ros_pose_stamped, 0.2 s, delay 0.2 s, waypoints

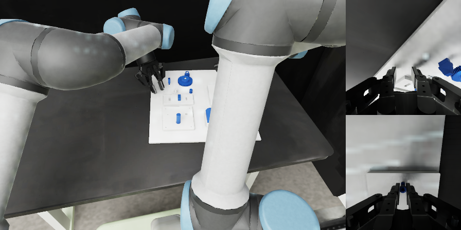R 570 -371 58, -1 0 -100, -19 -98 0, 11. L 627 -98 28, -53 -24 -81, 41 -91 0, 27. Camera -111 2 703, 65 -14 -75, -22 -98 0
right_pose: {position: {x: 0.5700, y: -0.3715, z: 0.0577}, orientation: {x: -0.996, y: 0.093, z: 0.003, w: 0.001}}
right_gripper: {position: 0.0112}
left_pose: {position: {x: 0.6266, y: -0.0978, z: 0.0281}, orientation: {x: 0.930, y: 0.199, z: -0.301, w: 0.064}}
left_gripper: {position: 0.0274}

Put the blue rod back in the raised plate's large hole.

right_pose: {position: {x: 0.5701, y: -0.3715, z: 0.0554}, orientation: {x: -0.996, y: 0.095, z: 0.001, w: 0.000}}
right_gripper: {position: 0.0000}
left_pose: {position: {x: 0.6280, y: -0.0964, z: 0.0264}, orientation: {x: 0.930, y: 0.201, z: -0.301, w: 0.067}}
left_gripper: {position: 0.0275}
